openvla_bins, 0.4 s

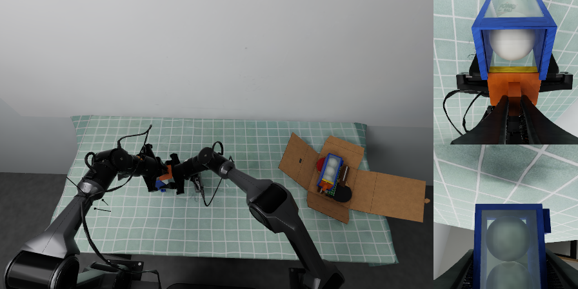R -196 127 885, -82 35 45, 22 92 -32, 52. L -172 86 788, 37 25 89, -20 -92 34, 9. Camera 911, 0 -50 -87

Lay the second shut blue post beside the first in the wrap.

128 128 128 128 128 128 27 113 131 128 128 128 128 0
